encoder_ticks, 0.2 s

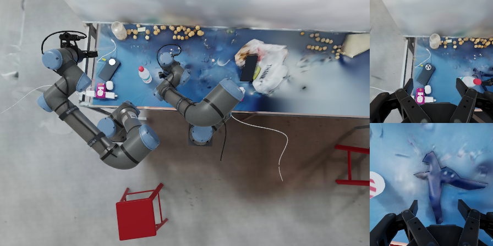R joints -42 -94 -131 -45 90 34, 372 -67 63, 0 0 -100, 23 -97 0, 82. L joints -45 -53 -111 -86 70 40, 369 335 430, 48 -1 -88, 1 -100 2, 88. Camera -98 -217 1540, 11 3 -99, 5 -100 -2
1567,979,562,1534,3072,2434,82,1539,1451,785,1074,2841,2502,88

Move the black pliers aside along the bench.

1568,956,552,1567,3072,2434,69,1539,1451,785,1074,2841,2502,88
